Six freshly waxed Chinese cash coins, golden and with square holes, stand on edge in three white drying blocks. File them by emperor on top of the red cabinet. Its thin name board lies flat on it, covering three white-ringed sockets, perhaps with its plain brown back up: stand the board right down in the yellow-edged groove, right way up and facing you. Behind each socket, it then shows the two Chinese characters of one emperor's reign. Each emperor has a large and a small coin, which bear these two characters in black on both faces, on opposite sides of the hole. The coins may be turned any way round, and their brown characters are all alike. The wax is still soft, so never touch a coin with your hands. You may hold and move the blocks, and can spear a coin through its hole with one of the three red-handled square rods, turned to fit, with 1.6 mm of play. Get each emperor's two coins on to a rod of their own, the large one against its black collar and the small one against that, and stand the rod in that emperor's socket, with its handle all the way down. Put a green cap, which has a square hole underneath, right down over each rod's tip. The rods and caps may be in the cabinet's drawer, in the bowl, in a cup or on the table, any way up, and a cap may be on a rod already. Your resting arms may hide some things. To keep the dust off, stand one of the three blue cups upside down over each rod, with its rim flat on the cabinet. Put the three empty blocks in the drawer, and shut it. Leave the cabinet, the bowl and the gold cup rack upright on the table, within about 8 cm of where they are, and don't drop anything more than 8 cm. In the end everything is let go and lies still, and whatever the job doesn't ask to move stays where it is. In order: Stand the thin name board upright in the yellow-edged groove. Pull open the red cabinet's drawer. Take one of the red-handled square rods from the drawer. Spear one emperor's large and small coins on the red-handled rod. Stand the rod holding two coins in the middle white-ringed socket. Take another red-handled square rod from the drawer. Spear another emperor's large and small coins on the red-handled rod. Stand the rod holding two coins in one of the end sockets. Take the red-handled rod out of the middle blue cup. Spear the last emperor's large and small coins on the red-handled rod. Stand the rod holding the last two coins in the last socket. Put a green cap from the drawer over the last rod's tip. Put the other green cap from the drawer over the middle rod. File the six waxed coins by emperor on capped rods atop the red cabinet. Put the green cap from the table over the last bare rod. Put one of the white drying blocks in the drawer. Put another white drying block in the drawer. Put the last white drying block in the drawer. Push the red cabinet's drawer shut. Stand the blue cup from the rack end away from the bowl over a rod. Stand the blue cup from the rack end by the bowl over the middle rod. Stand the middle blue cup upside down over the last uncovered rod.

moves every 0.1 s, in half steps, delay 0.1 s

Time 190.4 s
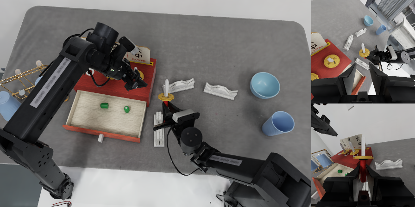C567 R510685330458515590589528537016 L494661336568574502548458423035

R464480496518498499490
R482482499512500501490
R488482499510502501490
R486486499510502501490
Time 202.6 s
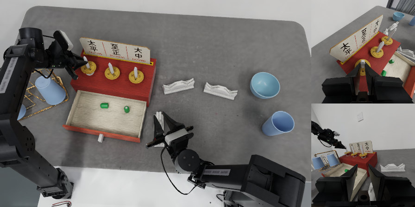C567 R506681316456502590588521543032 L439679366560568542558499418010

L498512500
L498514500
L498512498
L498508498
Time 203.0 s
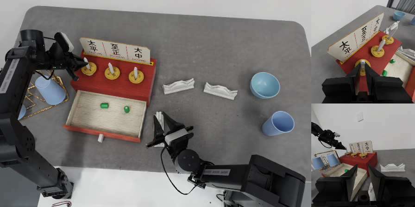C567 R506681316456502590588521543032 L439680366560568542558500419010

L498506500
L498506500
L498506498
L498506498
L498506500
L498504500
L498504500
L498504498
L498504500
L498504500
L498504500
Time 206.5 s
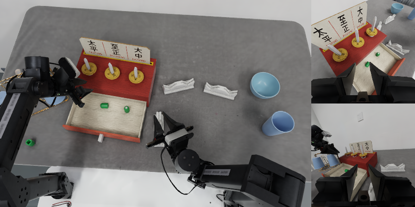C567 R506681316456502590588521543032 L447683338551574543565499424038

L527534460504488498500
L526536462504490498500
L536540474504492500500
L543542485504492500500
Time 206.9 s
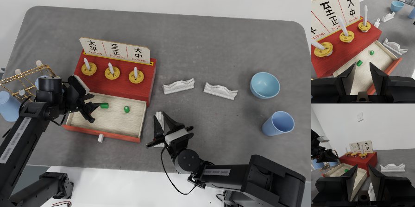C567 R506681316456502590588521543032 L453690330551573545567499426038

L545542493504492500500
L544540497504492498500
L526522504504492498500
L524520505504494500500
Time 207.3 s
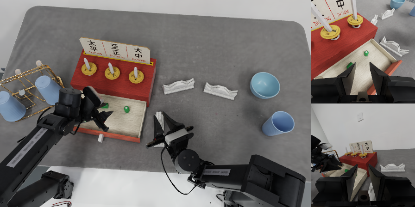C567 R506681316456502590588521543032 L462699327551573546568499427038

L526522504506494500500
L528526500504496500500
L514514505504494500500
L509510513504494500500
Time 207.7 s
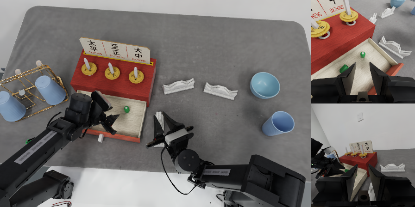C567 R506681316456502590588521543032 L466703326551572547569499428038

L509512517
L509514515
L507510514
L507508512
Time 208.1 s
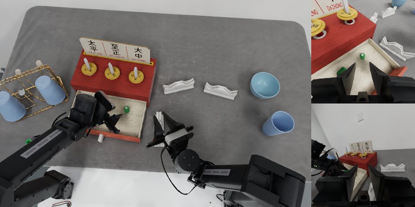C567 R506681316456502590588521543032 L468706328550572548570499428038

L507508512
L505510512
L503508512
L501504510
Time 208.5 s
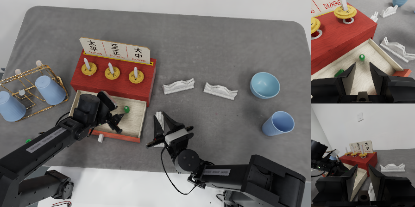C567 R506681316456502590588521543032 L470708329550572548570499428038

L500500508
L498498506
L498498506
L498498506
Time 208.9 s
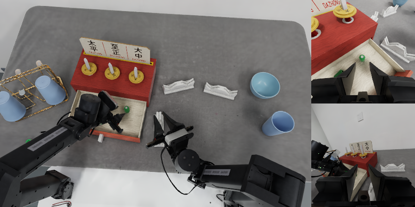C567 R506681316456502590588521543032 L470708329550572548570499428038

L498498504
hold
hold
hold
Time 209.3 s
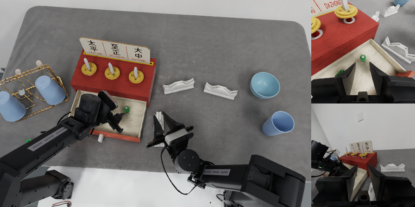C567 R506681316456502590588521543032 L470708330549572549570500429038

L508508504500488500500
L514518507500474500500
L515524511500470500500
L511522515500474500500
L505514512500484498500
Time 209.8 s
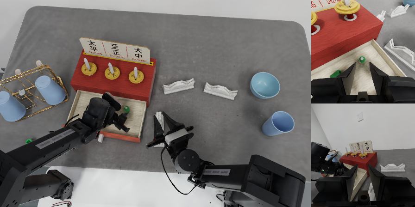C567 R506681316456502590588521543032 L473712331541572556580501440038

L505512512500492498500
L505512510
L505512510
L507508512
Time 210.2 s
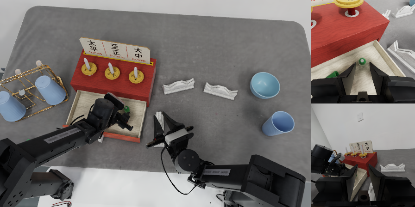C567 R506681316456502590588521543032 L474714332540572557582500442038

L505508510
L505506510
L506506508
L504504506500498500469
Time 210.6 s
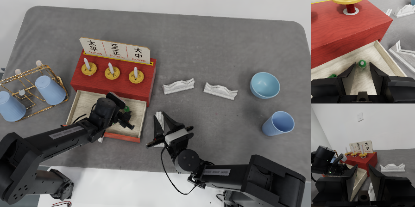C567 R506681316456502590588521543032 L475716334540572557582500442032

L500502504500498500469
L500500504500500500482
L500500502500500500486
L500500502502500500486
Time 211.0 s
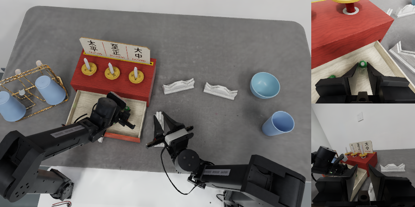C567 R506681316456502590588521543032 L475716334540572557582500443022

L500500502502500502486
hold
hold
hold
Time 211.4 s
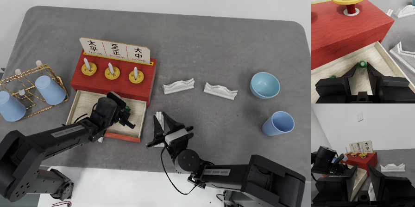C567 R506681316456502590588521543032 L475715334539572557582500443022

hold
L500462500
L500422500
L482402507
L458414505496502504490
L433426510494504506490
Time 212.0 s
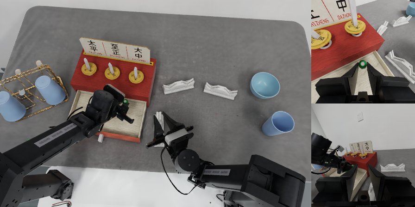C567 R506681316456502590588521543032 L472699337539571559583501444022

L423426513494508506490
L426428528494512506490
L437430540494516506490
L447434553492520506490
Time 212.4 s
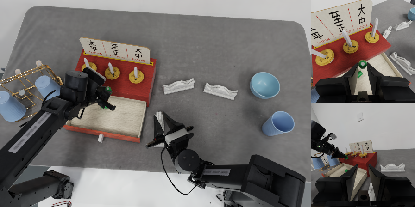C567 R506681316456502590588521543032 L457683345539573556581502441022

L450436559492522506490
L446436557494524504490
L443434553496524500490
L445440549500526494490
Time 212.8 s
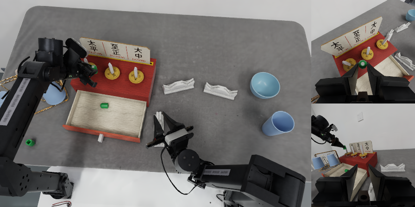C567 R506681316456502590588521543032 L444668360544575549573503431022

L451446549503528488490
L474476526503522488490
L496504504500514492490
L508514496498508494490
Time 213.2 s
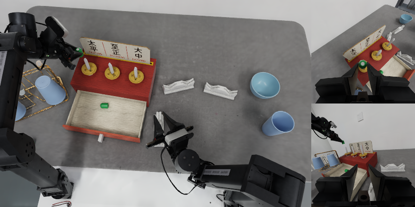C567 R506681316456502590588521543032 L438664366551573546566502425022

L506516500498506496490
L504516502500504496490
L504512500500504496490
L504506500
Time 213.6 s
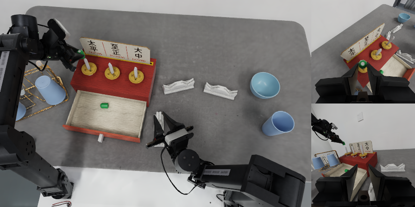C567 R506681316456502590588521543032 L438667366552573545565501424023

L504502498
L504502498
L504500498
L504500498
L504500498
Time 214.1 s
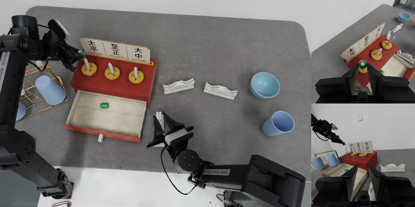C567 R506681316456502590588521543032 L438667366553572545564501423023

L504500498
hold
hold
hold
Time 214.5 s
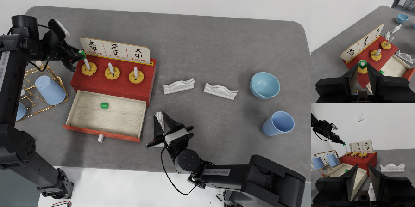C567 R506681316456502590588521543032 L439667366554572545564500423023

hold
L502506500498502498490
L502512502496504498490
L502516502
L500514502
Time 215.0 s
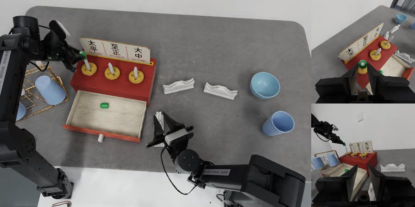C567 R506681316456502590588521543032 L439669366555572542563498422023

L500510502
L500510502
L500512502
L500512502
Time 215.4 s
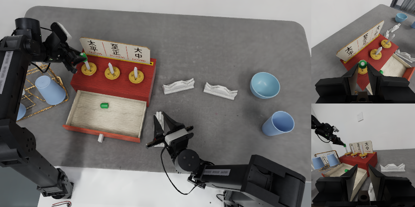C567 R506681316456502590588521543032 L439672366555572542563497422023

L500510502
L498514500
L498518498
L496522500
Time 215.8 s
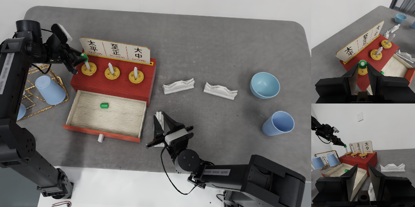C567 R506681316456502590588521543032 L439672367557570543562498422023

L500500500500500500490
hold
hold
hold
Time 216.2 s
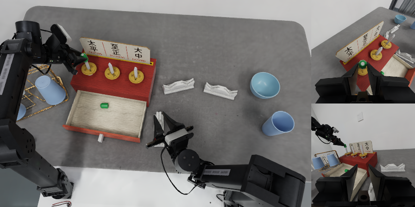C567 R506681316456502590588521543032 L439672367557569543562498422023

hold
L500502500500484500490
L498500500498468500490
L498500502498456502490
L496498504498452502490
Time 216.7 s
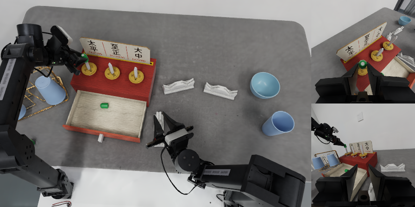C567 R506681316456502590588521543032 L439672366548570553575499434023

L494498504498452500490
L494496504498452500490
L492494504498452500490
L492492504500452500490
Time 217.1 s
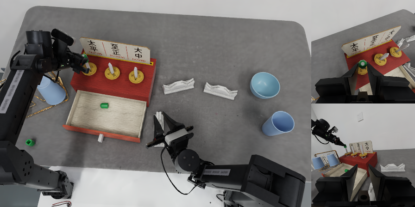C567 R506681316456502590588521543032 L439672366533572561589499454023

L492490506500452498490
L490488505502450498490
L490490505504466500490
L490490505504482500490
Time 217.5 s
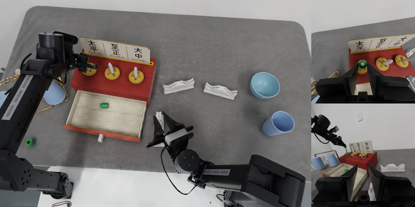C567 R506681316456502590588521543032 L439672366516573566597499477023

L494490504504494498490
L494490504504496500490
L496490504
L496490504
L496490504
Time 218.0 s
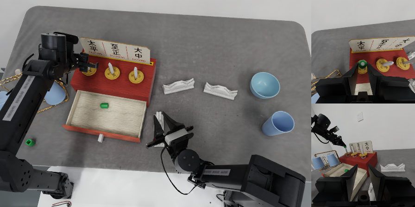C567 R506681316456502590588521543032 L439672366515573566598499479023

L498492504
L498494502
L500496502
hold
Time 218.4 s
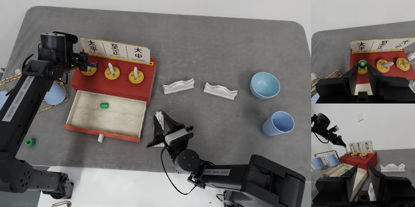C567 R506681316456502590588521543032 L439671366515573567598499480023

hold
L500506500
L500512500
L500514500
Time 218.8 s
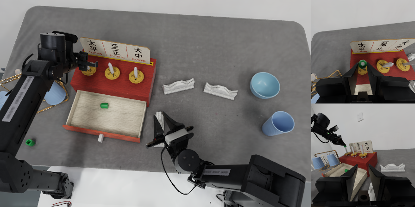C567 R506681316456502590588521543032 L439671367515572568598499480023

L500516498
L500520498
L500518498
L500516500
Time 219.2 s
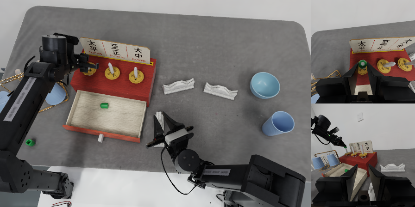C567 R506681316456502590588521543032 L439674367515572568598499480023

L500518500
L500518498
L500512498
L500510498
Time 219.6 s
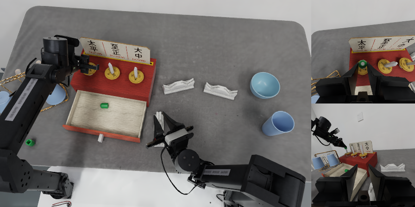C567 R506681316456502590588521543032 L439675367515572568598499480023

L500510498
L500508498
L500508498
L500508498
L500508498
L500508498
L500500500500500500490
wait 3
L500502500500500500516
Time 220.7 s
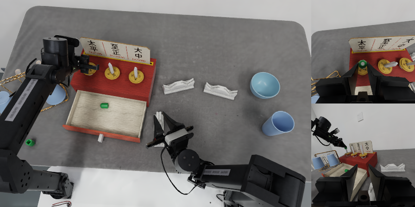C567 R506681316456502590588521543032 L439675367515571569598499480023

L500500500500500500516
L500500500500500500512
L500496500
L500496500
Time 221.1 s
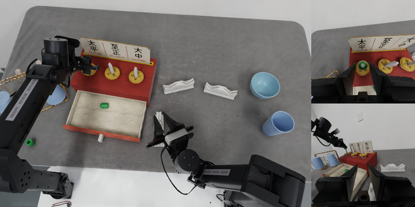C567 R506681316456502590588521543032 L439676367515572568598499480037

L500496500
hold
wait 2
L497480482
L492462461
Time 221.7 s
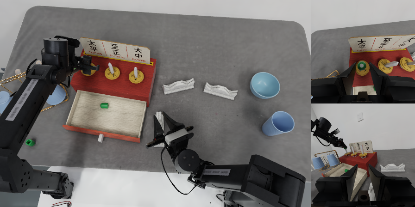C567 R506681316456502590588521543032 L439675366515572568598499480037

L497478450500504500500
L501508448498508502500
L511540449494512502500
L515548451496514502500
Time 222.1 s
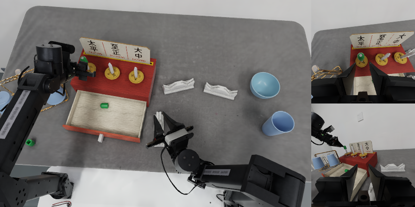C567 R506681316456502590588521543032 L438675355516573567597500477037

L517548453498514502462
L519546455500514500462
L519544455502516500477
L519544455502516500500
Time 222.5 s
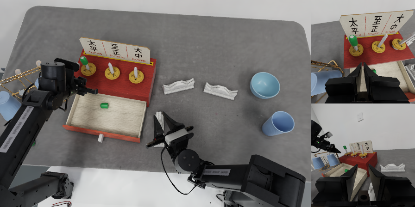C567 R506681316456502590588521543032 L440684346520574564596499471000

L519544455502516502500
L519546455500514502500
L519546455500514500500
L519546455500516500500
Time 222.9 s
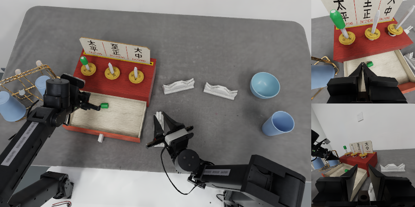C567 R506681316456502590588521543032 L443694337524575562593500463000

L519544455500516500500
L519542455502516500500
L514526473502510500500
L513522479502510500500
